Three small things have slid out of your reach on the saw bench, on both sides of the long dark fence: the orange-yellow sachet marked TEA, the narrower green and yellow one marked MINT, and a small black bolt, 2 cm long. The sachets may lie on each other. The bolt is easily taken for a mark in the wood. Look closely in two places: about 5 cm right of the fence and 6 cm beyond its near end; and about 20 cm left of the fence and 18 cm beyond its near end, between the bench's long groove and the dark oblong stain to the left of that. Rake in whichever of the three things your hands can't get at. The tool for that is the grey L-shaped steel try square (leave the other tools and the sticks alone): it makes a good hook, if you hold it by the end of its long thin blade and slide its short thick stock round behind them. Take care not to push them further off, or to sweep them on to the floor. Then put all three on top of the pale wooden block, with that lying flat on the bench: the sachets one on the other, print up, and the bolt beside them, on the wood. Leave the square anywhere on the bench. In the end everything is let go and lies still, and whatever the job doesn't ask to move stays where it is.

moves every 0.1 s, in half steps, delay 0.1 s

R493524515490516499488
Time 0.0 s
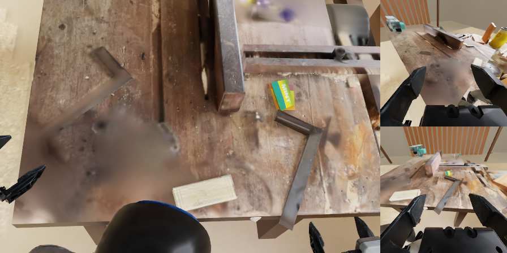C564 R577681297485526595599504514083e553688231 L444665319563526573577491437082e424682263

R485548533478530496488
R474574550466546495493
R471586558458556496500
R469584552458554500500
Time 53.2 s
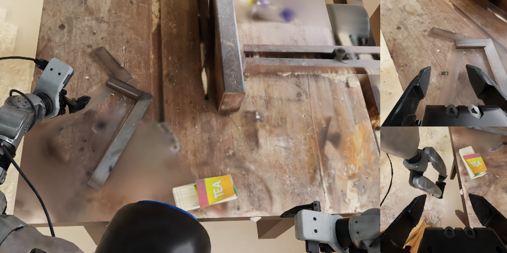C564 R557691288434575503506501600082e577641246 L450705372539564566587498451064e427665298

L492506495
L494506497
L494506497
L496506498
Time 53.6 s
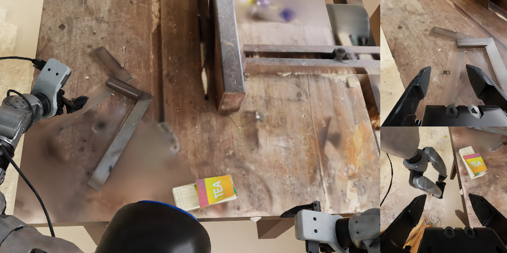C564 R557691288434575503506501600082e577641246 L449706372538564566587499451064e427665297

L498504498
hold
hold
hold
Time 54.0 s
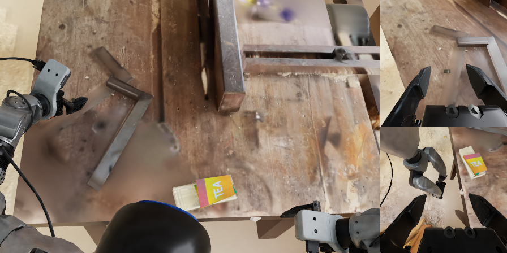C564 R557691288434575503506501600082e577641246 L448706372538565566587499451064e427665297

hold
L502514500500500500481
L502526500500500500481
L502536502500500500489
L502540502
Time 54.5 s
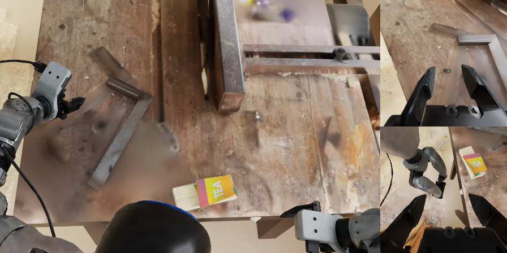C564 R557691288434575503506501600082e577641246 L449709372538565566587499451046e427666297

L502538500
L500534500
L502522500
L502510500
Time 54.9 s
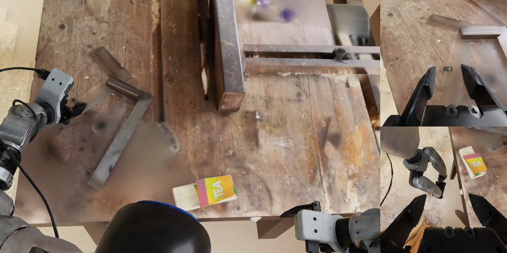C564 R557691288434575503506501600082e577641246 L449715372538565566587499451045e428669298

L502506498498502502460
L504506498498502500460
L504506498498500500470
L504506498498500500483
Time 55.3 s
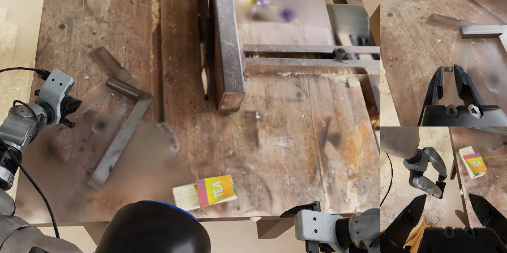C564 R557691288434575503506501600082e577641246 L449715372538564566587499450017e429670298

L504506496498500500483
L502506496498500500483
L502504496
L502504496
L502504498
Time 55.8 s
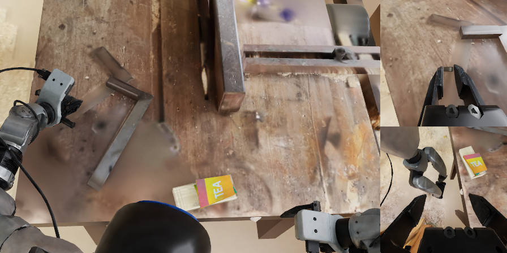C564 R557691288434575503506501600082e577641246 L449715372538564566587499451017e429670298

L500504498
L500504498
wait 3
L502470496
L504436496
L536412473502512498490
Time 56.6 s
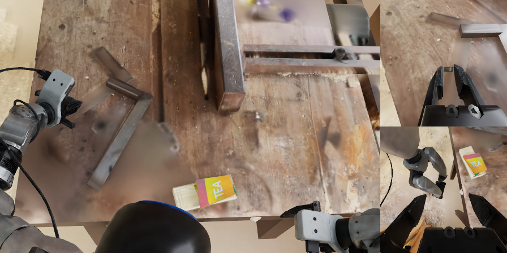C564 R557691288434575503506501600082e577641246 L449714371538566565587499450017e428669297

L564398455506520497490
L600426428506530497490
L620454414504536494490
L626470406506538495490
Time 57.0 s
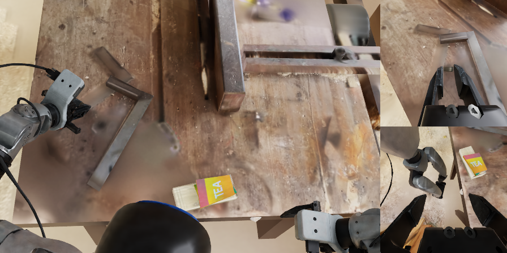C564 R557691288434575503506501600082e577641246 L459704361544568558580499440017e423662293

L622470408508538495490
L620474408508538495490e504522498
L618478406506536497490e513532511
L615484403504536498490
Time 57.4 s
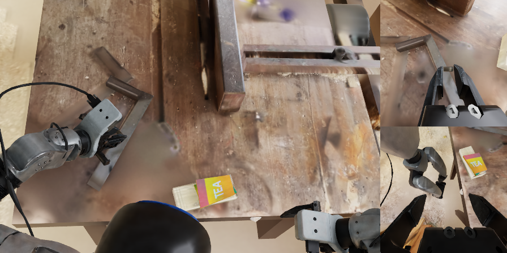C564 R557691288434575503506501600082e577641246 L480702343559566547564498423017e423664292

L611486401504536500490
L607496399502536500490
L603502398500534500490
L586506413498530502490
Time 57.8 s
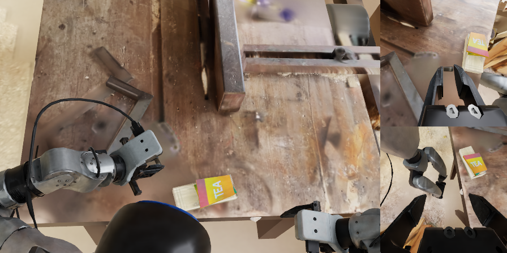C564 R557691288434575503506501600082e577641246 L501699327569564535545500411017e430671298

L573510422498526502490
L544522452498516504490
L525532470498508502490
L509524493e511524489
